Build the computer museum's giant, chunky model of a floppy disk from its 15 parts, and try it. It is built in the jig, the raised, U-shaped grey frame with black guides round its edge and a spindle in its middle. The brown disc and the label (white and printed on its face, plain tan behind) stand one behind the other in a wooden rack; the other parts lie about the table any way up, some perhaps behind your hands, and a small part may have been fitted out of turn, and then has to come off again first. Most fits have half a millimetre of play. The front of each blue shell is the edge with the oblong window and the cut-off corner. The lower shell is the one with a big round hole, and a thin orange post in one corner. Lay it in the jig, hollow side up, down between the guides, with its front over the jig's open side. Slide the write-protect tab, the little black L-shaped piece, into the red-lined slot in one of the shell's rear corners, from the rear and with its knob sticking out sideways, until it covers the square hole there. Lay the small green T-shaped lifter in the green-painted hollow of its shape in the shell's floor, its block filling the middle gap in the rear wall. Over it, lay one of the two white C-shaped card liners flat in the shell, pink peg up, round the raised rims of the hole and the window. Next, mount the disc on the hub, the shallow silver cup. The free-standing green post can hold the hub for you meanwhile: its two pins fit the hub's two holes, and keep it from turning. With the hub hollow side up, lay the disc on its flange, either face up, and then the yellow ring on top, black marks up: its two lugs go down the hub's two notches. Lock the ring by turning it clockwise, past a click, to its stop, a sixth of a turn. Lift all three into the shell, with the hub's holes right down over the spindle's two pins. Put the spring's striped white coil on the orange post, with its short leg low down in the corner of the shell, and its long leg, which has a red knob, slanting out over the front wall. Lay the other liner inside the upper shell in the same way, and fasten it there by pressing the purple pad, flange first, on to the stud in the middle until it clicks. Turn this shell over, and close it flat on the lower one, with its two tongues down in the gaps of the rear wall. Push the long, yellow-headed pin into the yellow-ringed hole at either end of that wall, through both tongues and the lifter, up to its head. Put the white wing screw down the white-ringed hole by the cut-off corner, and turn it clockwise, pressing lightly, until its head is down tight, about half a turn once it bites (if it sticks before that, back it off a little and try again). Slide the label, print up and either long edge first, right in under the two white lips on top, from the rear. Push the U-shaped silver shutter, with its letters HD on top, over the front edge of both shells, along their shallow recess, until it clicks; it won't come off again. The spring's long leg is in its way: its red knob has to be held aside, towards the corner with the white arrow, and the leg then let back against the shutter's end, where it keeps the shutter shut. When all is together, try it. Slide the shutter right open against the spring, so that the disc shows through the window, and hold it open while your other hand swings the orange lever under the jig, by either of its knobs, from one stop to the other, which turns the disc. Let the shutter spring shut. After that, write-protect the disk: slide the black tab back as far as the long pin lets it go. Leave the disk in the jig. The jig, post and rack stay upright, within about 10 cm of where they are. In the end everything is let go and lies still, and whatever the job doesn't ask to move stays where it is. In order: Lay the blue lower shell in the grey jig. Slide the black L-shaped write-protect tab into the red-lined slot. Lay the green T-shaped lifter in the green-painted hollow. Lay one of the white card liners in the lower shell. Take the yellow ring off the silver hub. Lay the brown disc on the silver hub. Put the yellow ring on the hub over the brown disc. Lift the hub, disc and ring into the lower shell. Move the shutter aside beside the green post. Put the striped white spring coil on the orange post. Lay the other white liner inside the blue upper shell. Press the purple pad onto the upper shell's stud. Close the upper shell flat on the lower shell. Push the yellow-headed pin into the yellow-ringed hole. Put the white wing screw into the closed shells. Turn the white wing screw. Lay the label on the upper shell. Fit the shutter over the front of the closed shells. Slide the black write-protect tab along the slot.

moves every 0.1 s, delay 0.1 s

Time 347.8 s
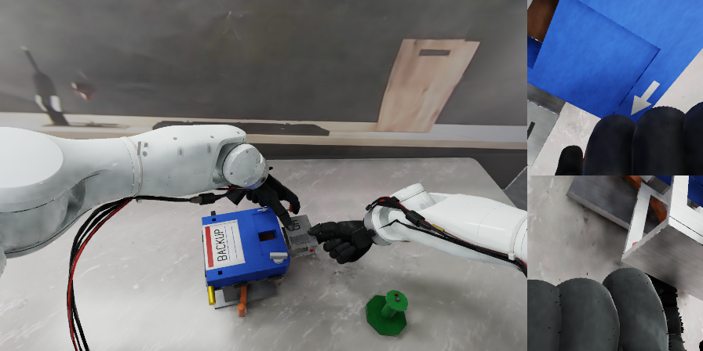C544 R525649349402498519503400502036e596567281 L505643358521579443521553582093e430556302

R496500498
R497500499
hold
hold
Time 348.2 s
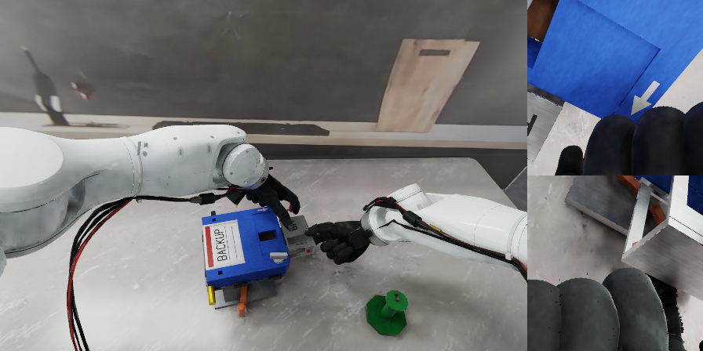C544 R523649348402497518503400502036e596567281 L505643358521579443521553582093e430556302

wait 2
R498501500
R496501499
R494500499
R493500498
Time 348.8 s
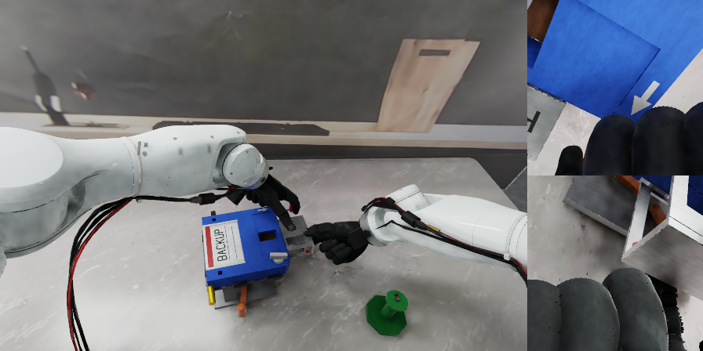C544 R522649348402497519503400502036e596568281 L505643358521579443521553582093e430556302

R496500498
R498500498
hold
hold
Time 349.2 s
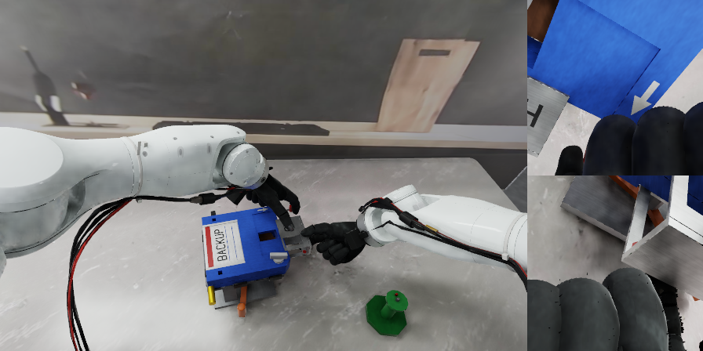C544 R521649348402497518503400502036e595568281 L505643358521579443521553582093e430556302

R497500499
R494500498
R493500498
R493500498
R493500498
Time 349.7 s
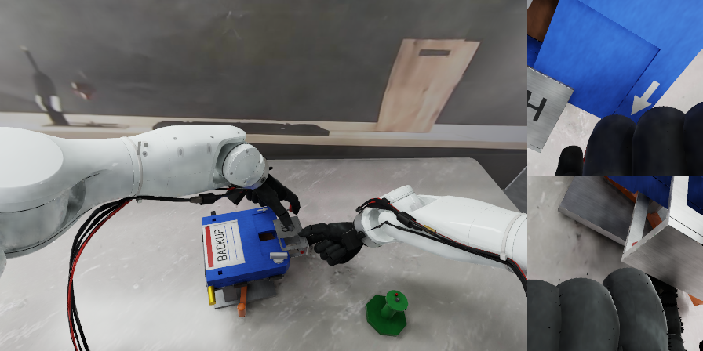C544 R519649348402497518503400502036e595568282 L505643358521579443521553582093e430556302

R493500497
R493500497
R492500498
R493500498
